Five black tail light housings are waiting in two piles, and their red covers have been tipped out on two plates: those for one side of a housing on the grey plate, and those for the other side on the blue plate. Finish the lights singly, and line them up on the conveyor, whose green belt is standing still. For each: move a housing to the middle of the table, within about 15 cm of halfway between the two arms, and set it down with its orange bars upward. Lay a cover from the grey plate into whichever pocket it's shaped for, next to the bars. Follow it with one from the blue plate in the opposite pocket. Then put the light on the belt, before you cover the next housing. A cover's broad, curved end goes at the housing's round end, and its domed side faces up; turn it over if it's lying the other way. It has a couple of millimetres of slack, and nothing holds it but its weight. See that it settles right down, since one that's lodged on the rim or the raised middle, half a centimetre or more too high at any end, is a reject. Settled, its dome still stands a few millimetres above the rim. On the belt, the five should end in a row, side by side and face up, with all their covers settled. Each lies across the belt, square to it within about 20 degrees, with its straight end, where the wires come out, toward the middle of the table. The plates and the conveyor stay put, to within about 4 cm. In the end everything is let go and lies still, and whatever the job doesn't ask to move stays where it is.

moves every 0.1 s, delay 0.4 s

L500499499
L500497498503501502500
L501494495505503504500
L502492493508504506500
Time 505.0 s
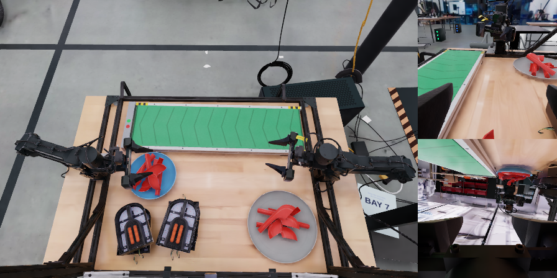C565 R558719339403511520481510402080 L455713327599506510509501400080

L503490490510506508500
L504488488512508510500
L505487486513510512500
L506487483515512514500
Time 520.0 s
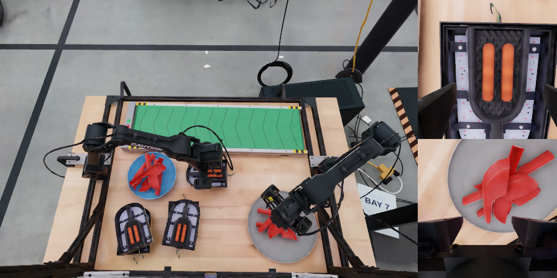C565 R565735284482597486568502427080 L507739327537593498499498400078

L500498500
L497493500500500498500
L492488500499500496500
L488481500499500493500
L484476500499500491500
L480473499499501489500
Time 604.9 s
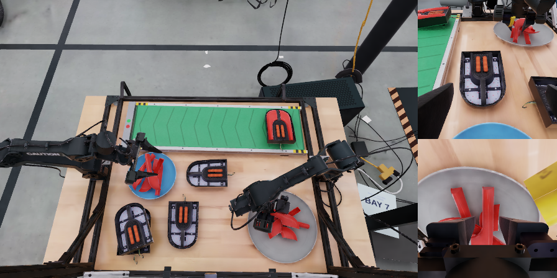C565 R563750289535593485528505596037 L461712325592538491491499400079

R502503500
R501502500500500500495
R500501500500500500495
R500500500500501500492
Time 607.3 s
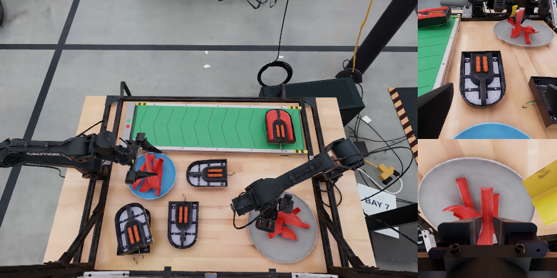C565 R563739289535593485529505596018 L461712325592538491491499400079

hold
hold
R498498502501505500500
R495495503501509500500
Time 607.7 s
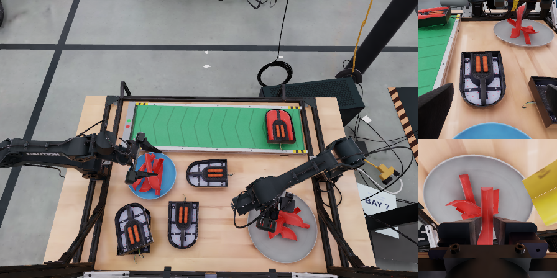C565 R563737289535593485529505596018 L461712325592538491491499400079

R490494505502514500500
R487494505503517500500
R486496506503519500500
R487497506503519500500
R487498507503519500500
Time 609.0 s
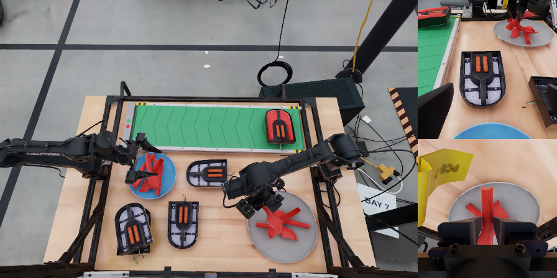C565 R551734295523595478580495560018 L461712325592538491491499400079

R486499507503519501500
R486499506503519501500
R487499506503519500500
R486499507503519500500
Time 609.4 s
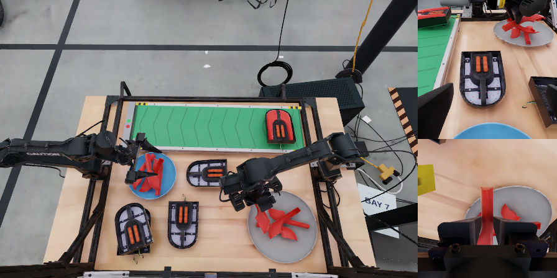C565 R546733297516596478593493537018 L461712325592538491491499400079

R486499508503519500500
R487499507503519500500
R486499507503519500500
R486499506503519500500
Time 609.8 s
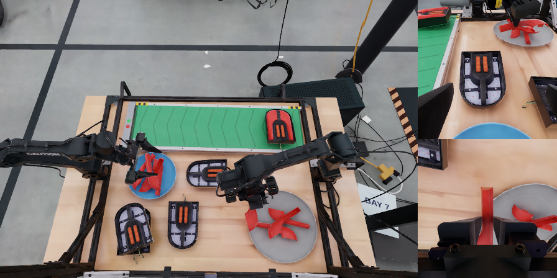C565 R540733300510597480599492511018 L461712325592538491491499400079

R486500506503519501500
R487500507503519501500
R487500507503519500500
R486499508503519500500
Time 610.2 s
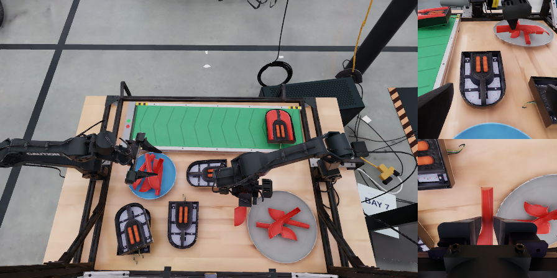C565 R535733303505598483598492485018 L461712325592538491491499400079

R486500507503519500500
R487500507503519500500
R487500507503519500500
R486500507503519500500
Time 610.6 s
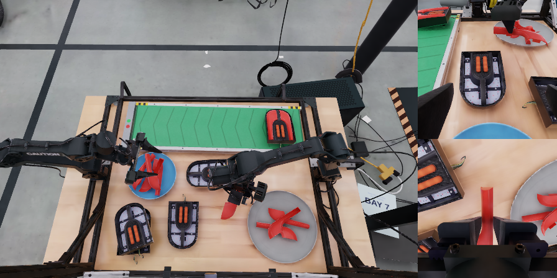C565 R530733305501599487591494459018 L461712325592538491491499400079

R486500508503520501500
R487501507503520501500
R487501507503519500500
R487500507503519500500
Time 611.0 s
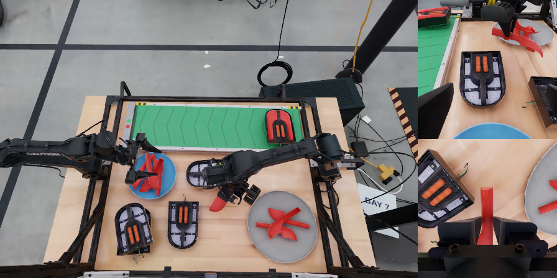C565 R524734308498600493577497437018 L461712325592538491491499400079

R487500507503519500500
R487501507503519500500
R487501507503519500500
R487502507503519500500
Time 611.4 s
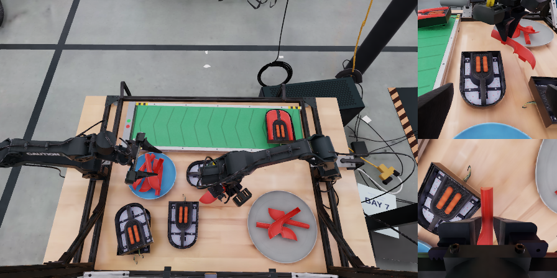C565 R519734310496600499558501419018 L461712325592538491491499400079

R487502507503519501500
R488503507503518500500
R489503507503516500500
R492502505502512500500
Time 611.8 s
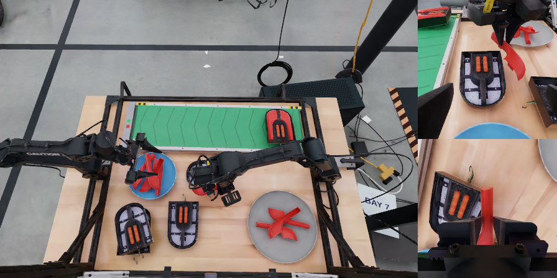C565 R514735313497600505535506406018 L461712325592538491491499400079

R494503504501509501500
R494503503501507501500
R495504502501506500500
R496503502501506500500
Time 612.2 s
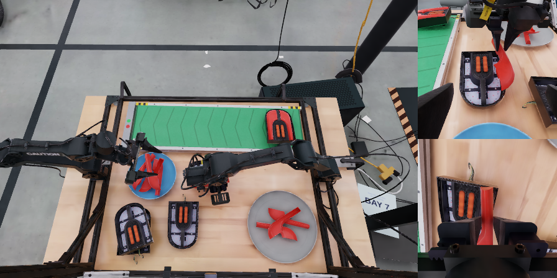C565 R510736315498599510513511401018 L461712325592538491491499400079

R497503502501505500500
R496503502501505500500
R497502502501505500500
R498501501500503500500
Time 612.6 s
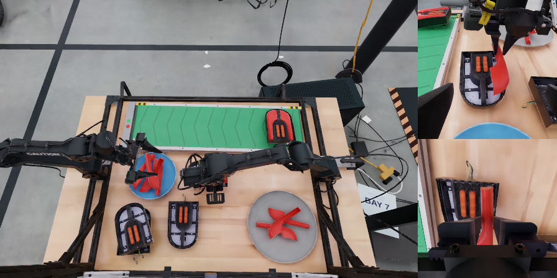C565 R508738316498599512505512401018 L461712325592538491491499400079

hold
hold
hold
hold
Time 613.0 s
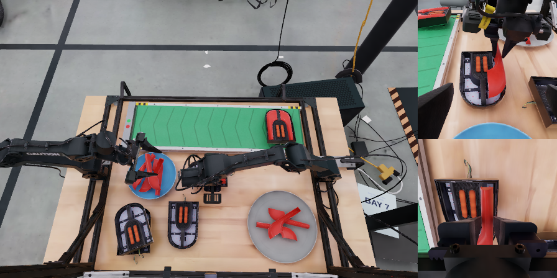C565 R507739317499599514499514401018 L461712325592538491491499400079

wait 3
R500505499497501501500
R500510498495502502500
R500509499496502502500
R500506500
R499504501
R500505501
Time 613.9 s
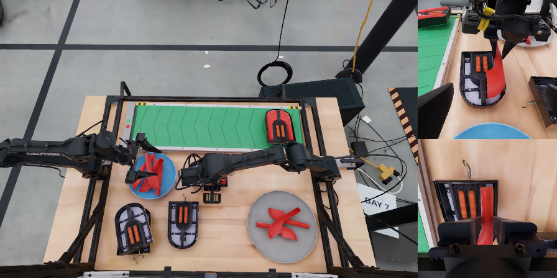C565 R507741317498599510498510401018 L461712325592538491491499400079

R500505500
R501506500
R502505500
R502504500
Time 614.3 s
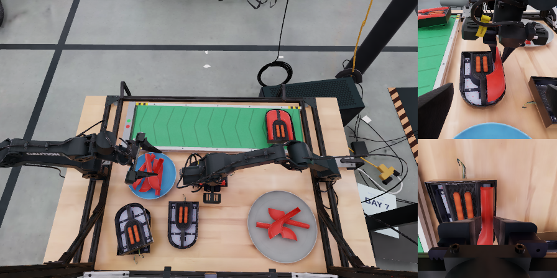C565 R507743316497600509497509400018 L461712325592538491491499400079

R502502500
R503500500
R502499500
hold
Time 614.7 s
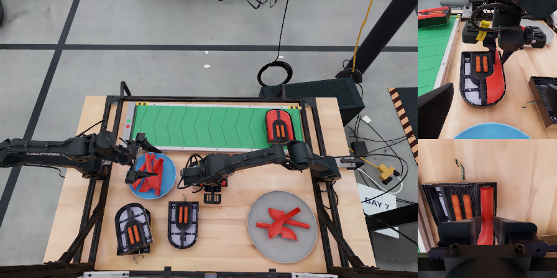C565 R508745317498600509497509400018 L461712325592538491491499400079

R500500500500500500514
R500500500500500500508
hold
hold
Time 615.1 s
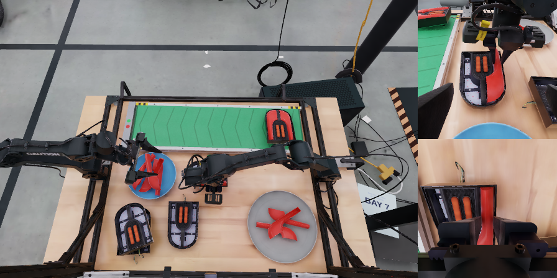C565 R509745316498600509497509400018 L461712325592538491491499400079

hold
hold
hold
R500495500
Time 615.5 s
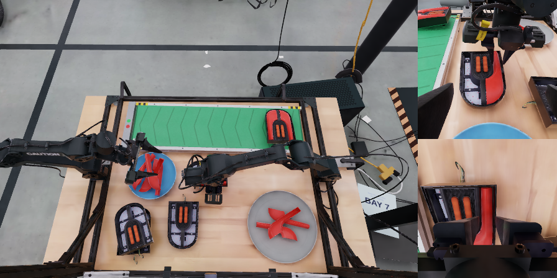C565 R509745316498600509497509400026 L461712325592538491491499400079

R501490500
R501487501
R500488501
R500477500500500500540
R501467499500500500540
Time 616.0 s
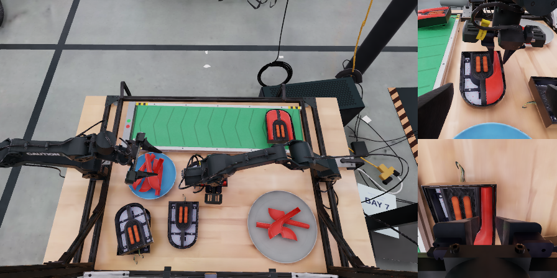C565 R508743316497600509497508400026 L461712325592538491491499400079

R501477500500500500540
R500493500500500500521
R499502500500500500509
hold
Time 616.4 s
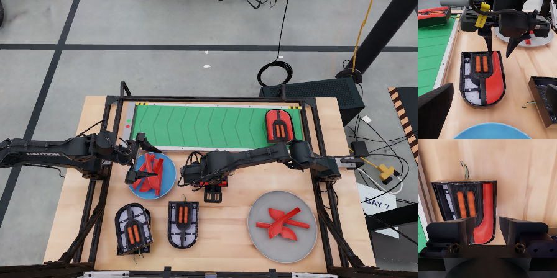C565 R508734316497600509497508400059 L461712325592538491491499400079

hold
hold
hold
R500498500500499501500
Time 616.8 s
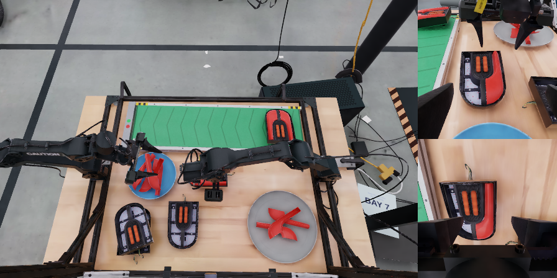C565 R509733317498600509497508400079 L461712325592538491491499400079

R502494501500497502500
R503488502500493504500
R506483503500489506500
R508478503501486508500
R512475504502483509500
R515473505502481510500
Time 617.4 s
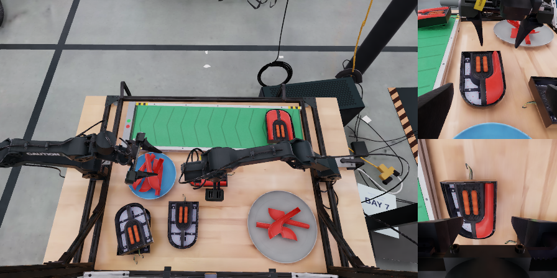C565 R509730317495600508501508400079 L461712325592538491491499400079

R518472506503479512500
R522472506505478513500
R526474507507477514500
R529476508509476516500
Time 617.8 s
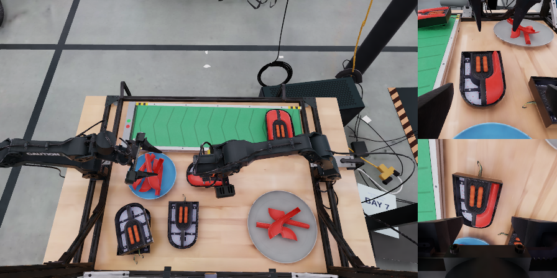C565 R513720319481598506522511403079 L461712325592538491491499400079

R531480507511475516500
R532484507513476517500
R533488507514477517500
R532493506515478516500
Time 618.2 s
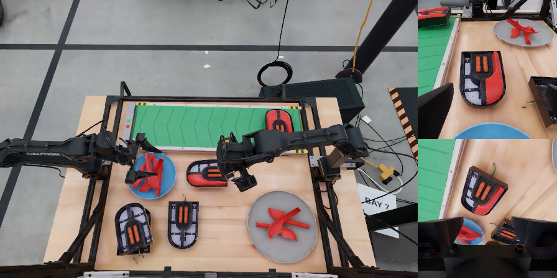C565 R523709321460592504548524416079 L461712325592538491491499400079

R531497505516480516500
R529501505517482516500
R527504504517483515500
R523506504518485514500
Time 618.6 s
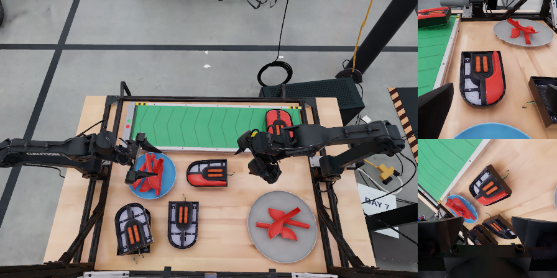C565 R536704324439579502564550442079 L461712325592538491491499400079

R520508503517487513500
R517508503515489511500
R513508503513492510500
R510507502511494508500
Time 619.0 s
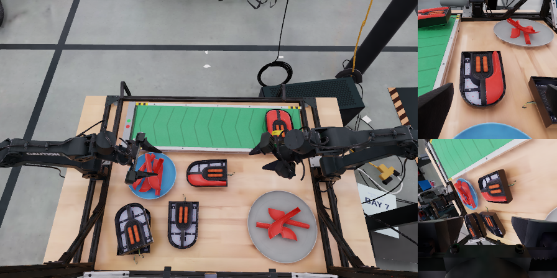C565 R547705326424565501562574472079 L461712325592538491491499400079

R507506501508496506500
R504504501505497503500
hold
hold
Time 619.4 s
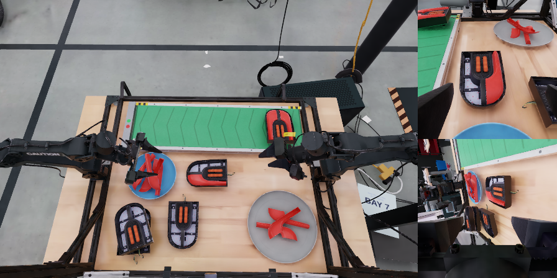C565 R552708327415553501553585495079 L461712325592538491491499400079

hold
hold
hold
hold
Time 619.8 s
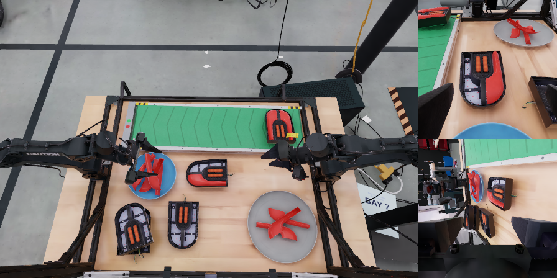C565 R553709327414551501551586500079 L461712325592538491491499400079

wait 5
L500501501499499500500
L500502501497498502500
L500504501494497505500
L500506502491495507500
L499507503488493509500
L498510503485491512500
L498511504484489513500
L497512505483487514500
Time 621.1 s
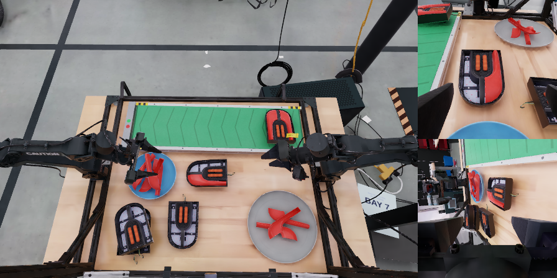C565 R553709327414550501550586500079 L461713326591541492495492401079

L496513505482485515500
L494513505481482517500
L493513505481480517500
L492512505481479517500
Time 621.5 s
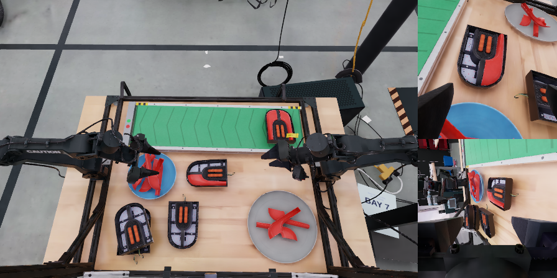C565 R553709327414551501551586500079 L460717327583555494513471405079

L491512505482478518500
L489511506483476518500
L488510506485475518500
L488509505486474517500
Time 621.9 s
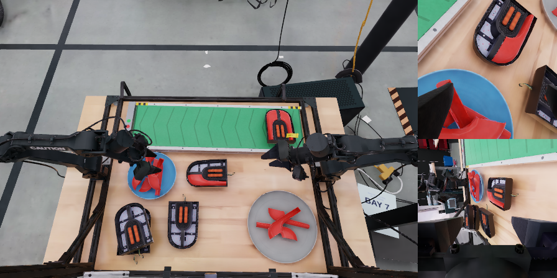C565 R553709327414551501551586500079 L457723329568573498546456423079

L487508505488474517500
L487506505490474516500
L488504505492475515500
L488503504494476514500
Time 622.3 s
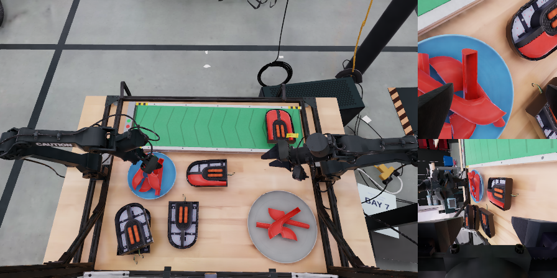C565 R553709327414551501551586500079 L452728331547588501578458454079

L489502504495478513500
L489501504496480512500
L490500503497482510500
L492500503499484508500
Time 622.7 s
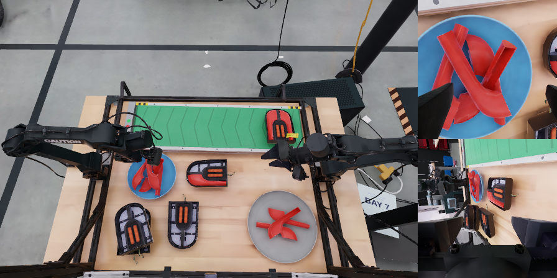C565 R553709327414551501551586500079 L447729333526596504596474489079

L494500502499487507500
L496500501500491505500
L497500501500495503500
hold
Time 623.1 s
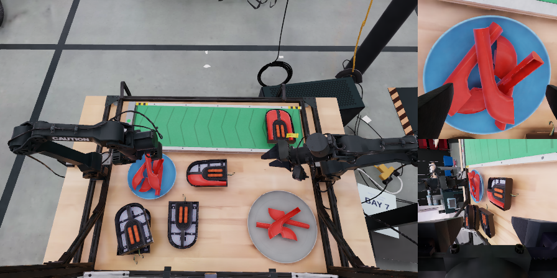C565 R553709327414551501551586500079 L443730335511599505598489515079

hold
hold
hold
hold
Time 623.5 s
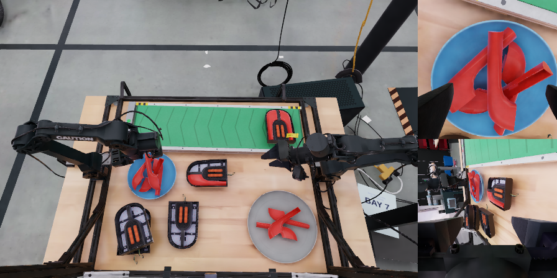C565 R553709327414551501551586500079 L442730335505600506597494524079

hold
L500506500500500500495
L501512500500500499495
L501515501501500499492
L500515501501500499492
L500514501501500499492
L500515501501500499492
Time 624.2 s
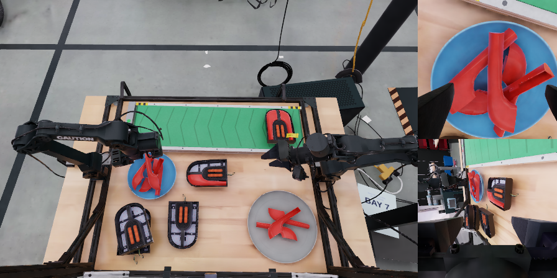C565 R553709327414551501551586500079 L442732335505600506597493524075

L500514502500500499492
L501514502500500500492
L502513501500500500492
L501514501500500500492
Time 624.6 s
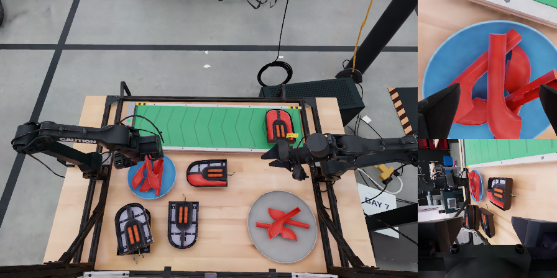C565 R553709327414551501551586500079 L442738335507599507597492523064

L501509501500500500492
L500505500500500500492
L500503500500500500492
L500503501500500500492
